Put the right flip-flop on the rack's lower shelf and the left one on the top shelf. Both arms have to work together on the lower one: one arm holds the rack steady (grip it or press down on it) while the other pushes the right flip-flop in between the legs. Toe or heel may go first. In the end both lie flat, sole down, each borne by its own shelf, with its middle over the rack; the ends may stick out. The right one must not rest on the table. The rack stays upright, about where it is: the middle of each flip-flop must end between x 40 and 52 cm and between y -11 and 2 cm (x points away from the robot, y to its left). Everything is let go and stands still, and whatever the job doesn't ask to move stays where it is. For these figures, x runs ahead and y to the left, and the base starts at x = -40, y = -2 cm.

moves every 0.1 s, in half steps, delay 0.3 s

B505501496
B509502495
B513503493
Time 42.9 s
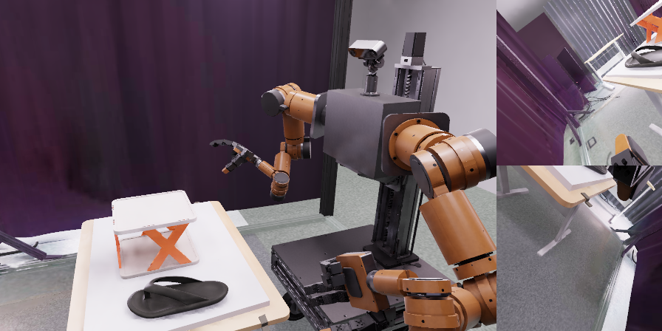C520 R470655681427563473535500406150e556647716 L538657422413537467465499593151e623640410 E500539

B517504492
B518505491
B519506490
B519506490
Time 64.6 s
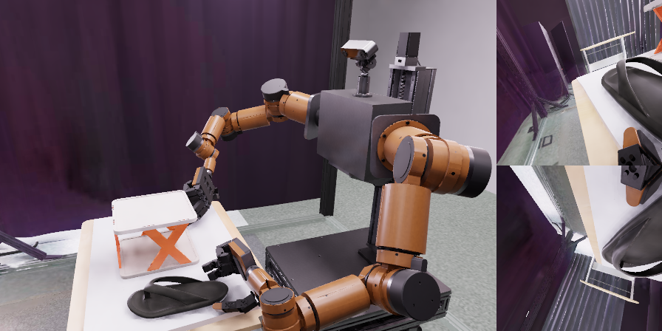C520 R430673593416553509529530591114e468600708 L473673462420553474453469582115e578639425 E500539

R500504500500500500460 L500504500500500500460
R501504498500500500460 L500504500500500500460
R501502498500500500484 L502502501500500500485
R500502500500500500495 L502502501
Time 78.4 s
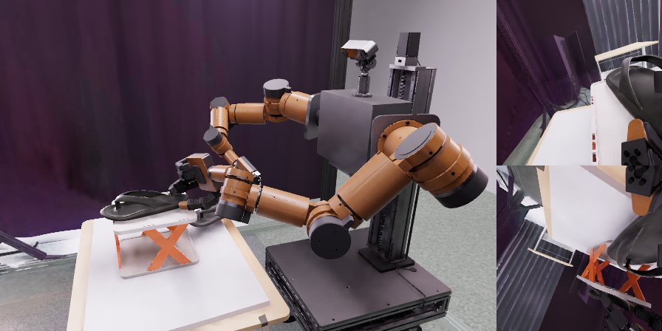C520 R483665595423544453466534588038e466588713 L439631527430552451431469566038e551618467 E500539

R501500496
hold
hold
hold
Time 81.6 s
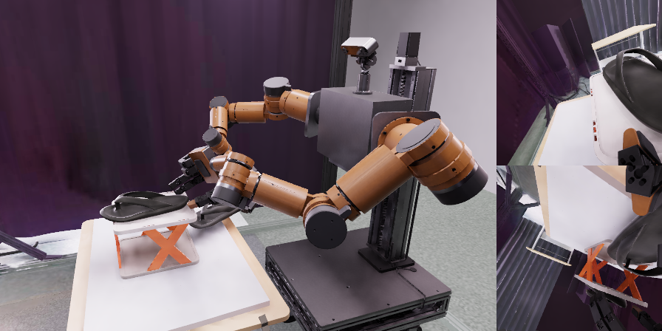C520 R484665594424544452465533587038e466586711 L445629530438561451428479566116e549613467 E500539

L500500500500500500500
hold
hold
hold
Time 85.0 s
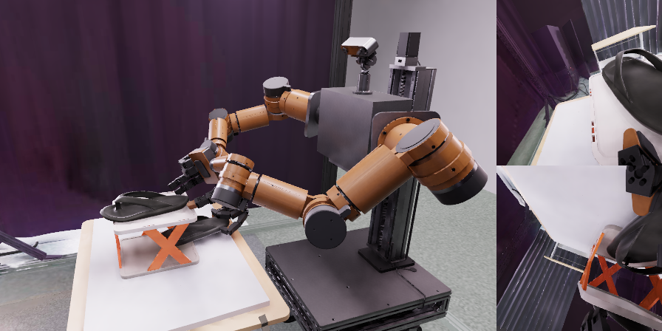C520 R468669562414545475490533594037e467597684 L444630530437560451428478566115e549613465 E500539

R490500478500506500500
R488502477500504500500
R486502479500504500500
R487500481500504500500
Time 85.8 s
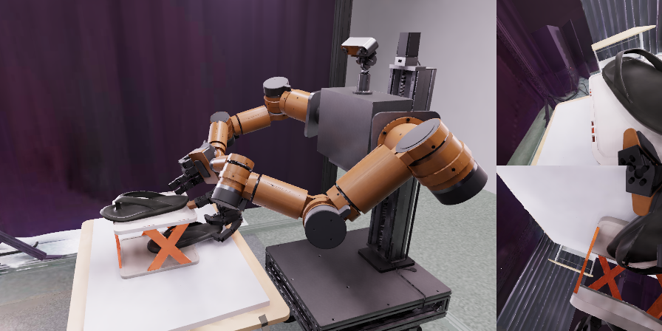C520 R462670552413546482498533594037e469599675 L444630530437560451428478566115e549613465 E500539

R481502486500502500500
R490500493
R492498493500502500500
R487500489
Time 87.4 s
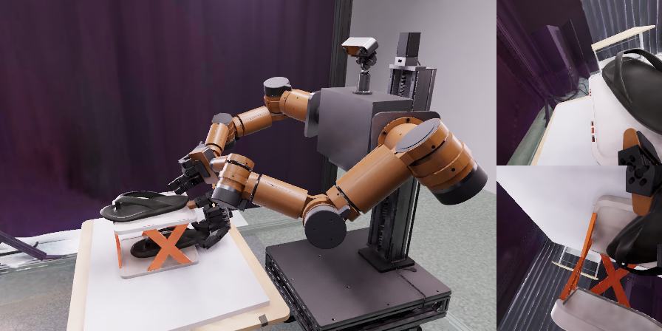C520 R451672544412546487504533594037e472599665 L444630530437560451428478566115e548613465 E500539

R497500497
R497500497
R497500497
R496500499
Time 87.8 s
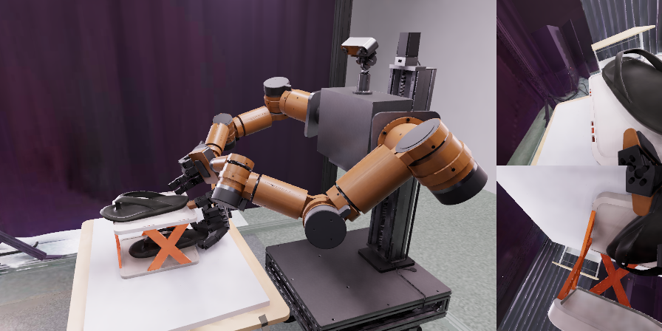C520 R450671543412547488505533594037e472599664 L444630530437560451428478566115e548613465 E500539

R496498499
R497498497
R497500497500502500500
R497500497
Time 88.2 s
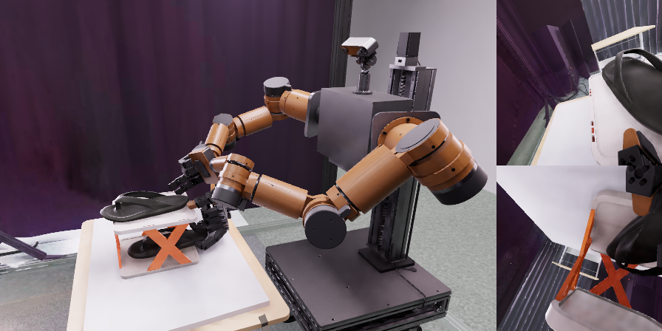C520 R450672543412547488505533594037e473599664 L444630530437560451428478566115e548613465 E500539

R497498497
R497498497
R497500497
hold
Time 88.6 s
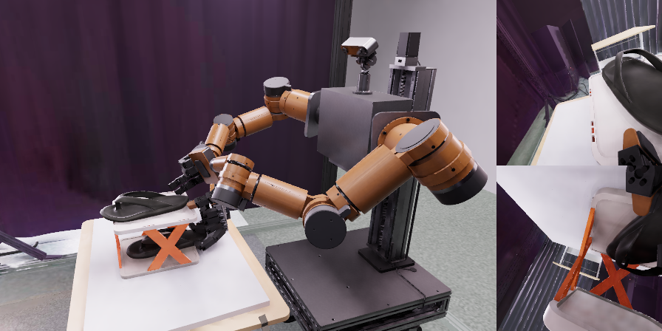C520 R449671542412547489506533594037e473599663 L444630530437560451428478566115e548613465 E500539

hold
hold
hold
hold
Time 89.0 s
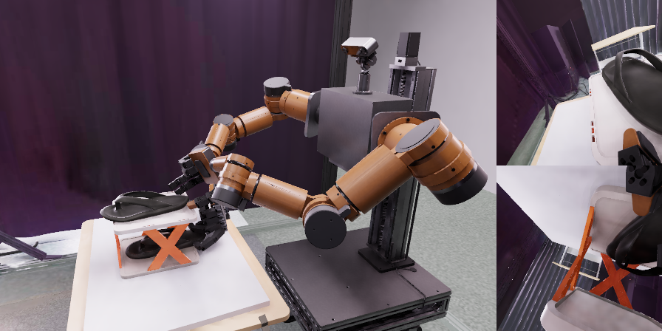C520 R448672542412547489506533594037e473599663 L444630530437560451428478566115e548613465 E500539

R506494502500500500540
R513490504500500500540
R517488507500502500540 L500498500
R518486508500502500538 L500496500
R515488505500500500518
R518484508 L504482499
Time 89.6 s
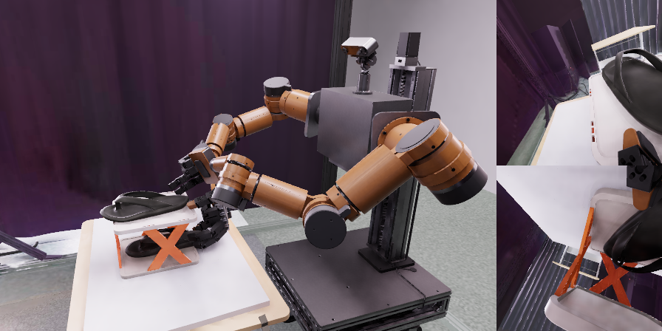C520 R451670543412546489506533594097e472599664 L444630530437561451428478566115e548613465 E500539

R526476510 L506466500
R520480509 L505466497
R513486506 L506470496
R511486506 L504472493
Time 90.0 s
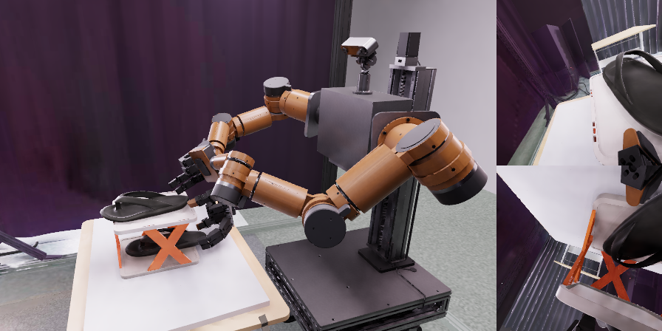C520 R456666544412546489506533594115e471598667 L445626530437561451428479566115e548612465 E500539

R511486506 L504472493
R511488506 L506474494
R510488507 L506478487
R508488507 L505480483
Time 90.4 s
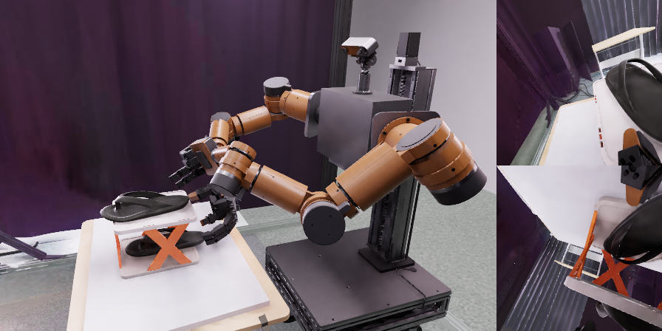C520 R459663546412546489506533594115e470598670 L447620529437561451428479566115e546610464 E500539

R508488507 L506480481
R510488507 L508480482
R510490507 L508480482
R508490507 L506480481
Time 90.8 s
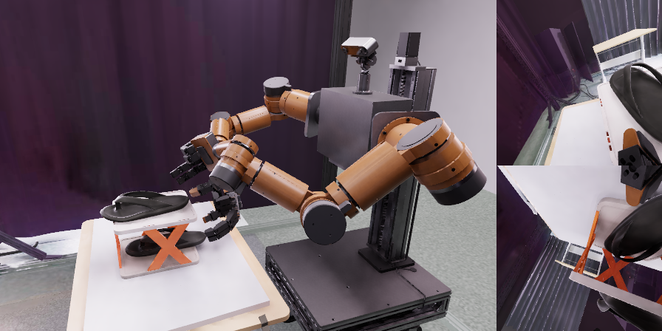C520 R461661547412546489506533594115e469598672 L448615526437561451428479566115e545609461 E500539

R504492506 L504486487
R504492506 L505488485
R508490509 L506484481
R509488511 L507484479
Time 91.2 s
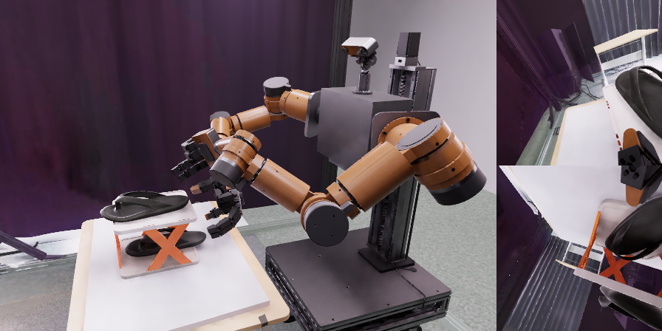C520 R463659549412546489506533594115e469598674 L450612523437561451428479566115e545608458 E500539

R508488509 L507484479
R508490509 L507484479
R509490511 L507482479
R508490509 L507484479
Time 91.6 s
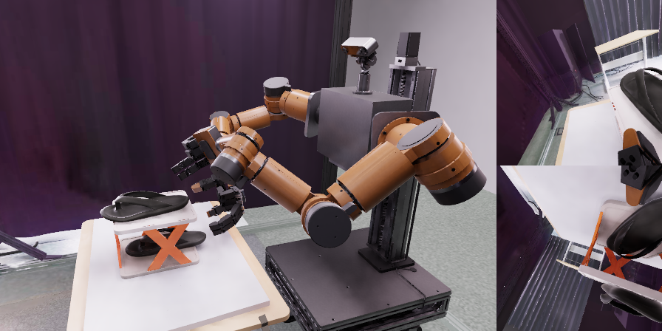C520 R464657550412546489506533594115e468597676 L451609518437561451428479566115e544608455 E500539

R508488509 L507484479
R508488509 L507484479
R508490509 L507484479
R508490509 L506484481
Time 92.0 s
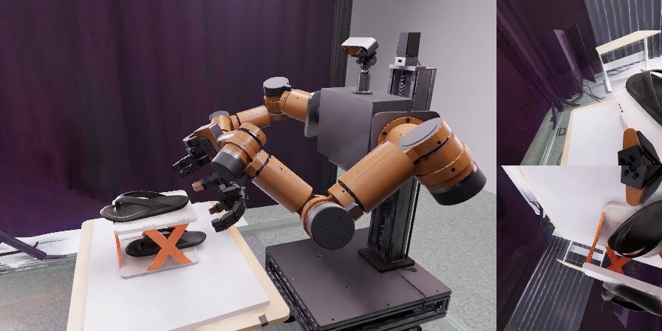C520 R466655553412546489506533594115e468598679 L453605514437561451428479566115e544607452 E500539

R508490509 L505486483e498496499
R506492508 L505486485e498498499
R504492506 L504488487
R504492506 L504490487
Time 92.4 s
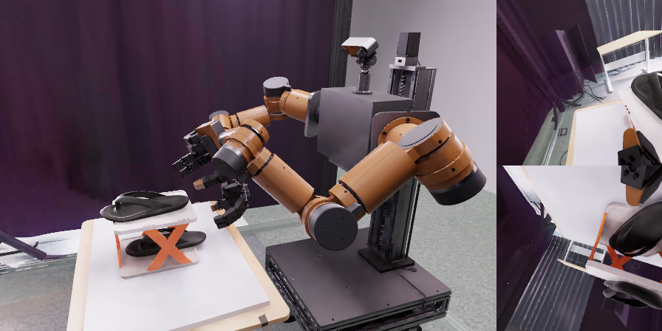C520 R468652554412546489506533594115e467598681 L454602510437561451428479566115e543606450 E500539

R503494503 L503492490
R503496503 L502492492
R504494506 L503492490
R503494505 L503492490
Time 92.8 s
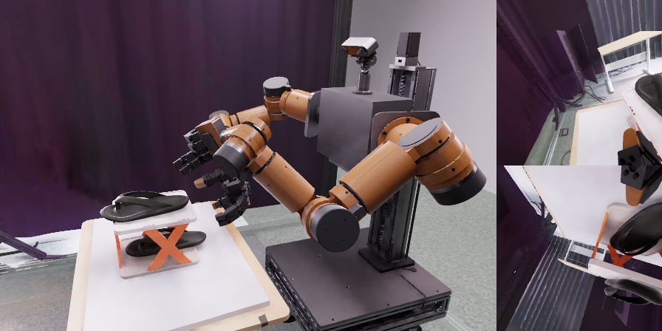C520 R469651556412546489506533594115e467598682 L455600507437561451428479566115e543606449 E500539

R503496503 L502492492
R503496503 L502492492
R501496503 L502494492
R501496503 L502494494
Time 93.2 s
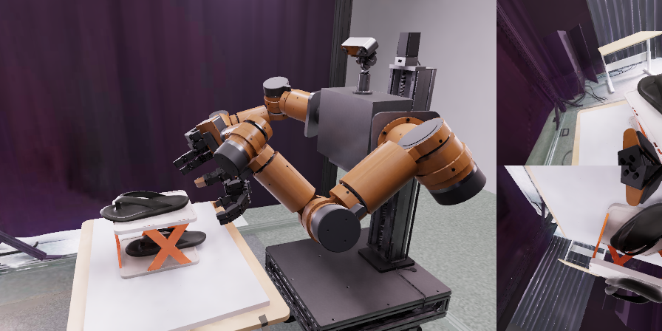C520 R470650556412546489506533594115e467598683 L456599506437561451428479566115e543605447 E500539

R501496503 L502494494
R501496503 L502494494
R501496503e503510509 L502496494
Re503510509 L501496496
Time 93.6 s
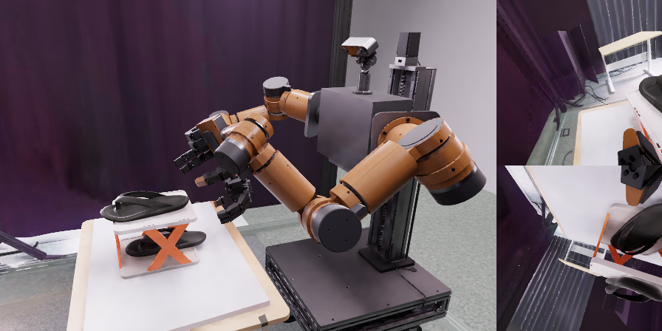C520 R471650557412546489506533594115e467598683 L456598504437561451428479566115e543604447 E500539

R503502503 L501496496
L501496496
R501498503 L501496496
L503496497
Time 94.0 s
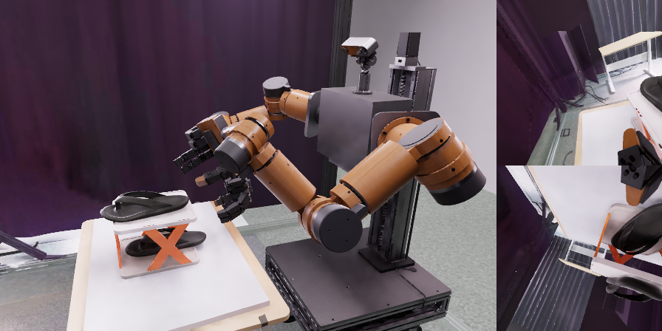C520 R471649558412546490506533594115e468599684 L456597503437561451428479566115e543604446 E500539

R501498503 L503496497
R501496503 L501496496
L501496496
R500498500 L501496496
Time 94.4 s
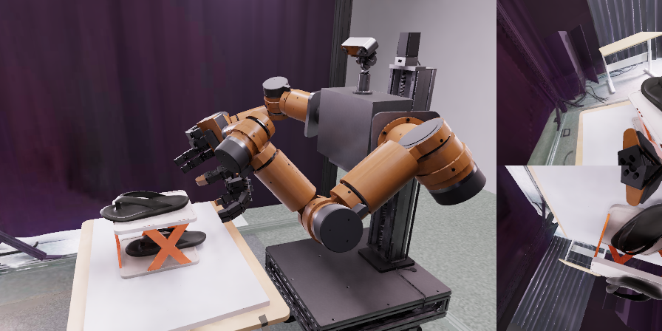C520 R471649558412546489506533594115e468600685 L457596503437561451428479566115e542604446 E500539

R502498501 L501496496
R501496503 L501496496
hold
hold
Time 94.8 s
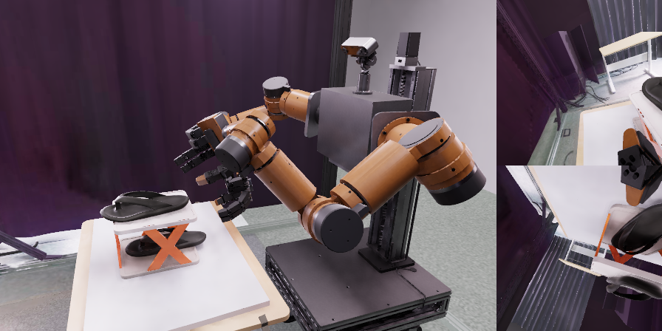C520 R472649558412546490506533594115e468600685 L457596502437561451428479566115e542604445 E500539

hold
hold
hold
hold
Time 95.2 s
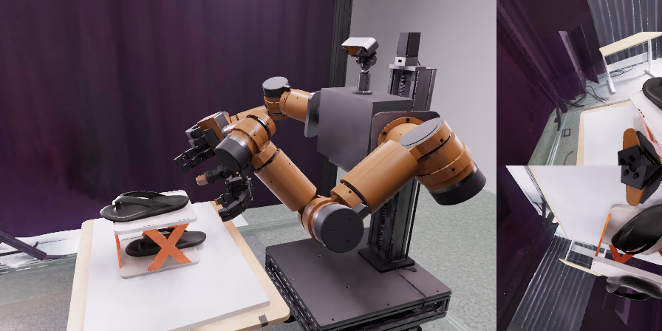C520 R472648558412546489506533594115e468600685 L457595502437561451428479566115e542604445 E500539

hold
hold
hold
hold
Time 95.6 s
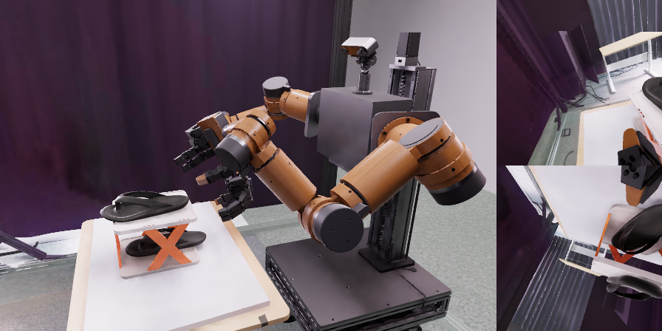C520 R472648558412546489506533594115e468600685 L457595502437561451428479566115e542603445 E500539

hold
hold
hold
hold
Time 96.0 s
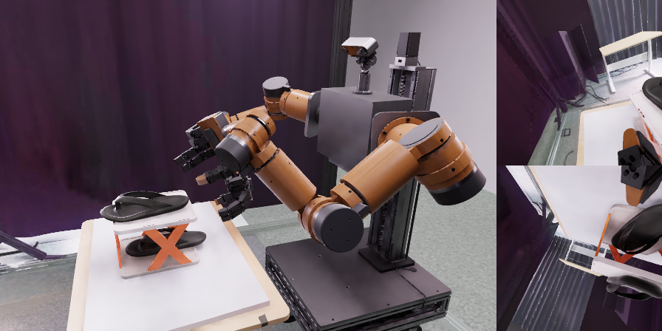C520 R472648558412546489506533594115e468600685 L457595502437561451428479566115e542603445 E500539

hold
hold
hold
hold
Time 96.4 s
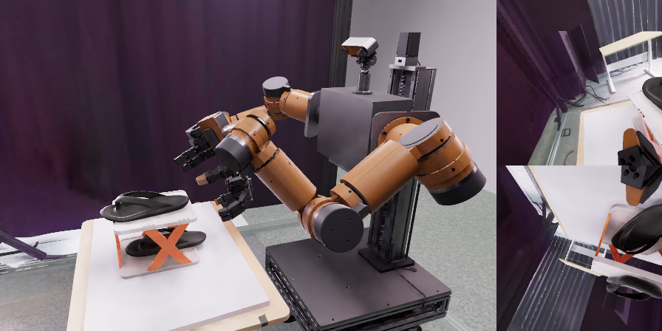C520 R472648558412546489506533594115e468600685 L457595502437561451428479566115e542603445 E500539

done
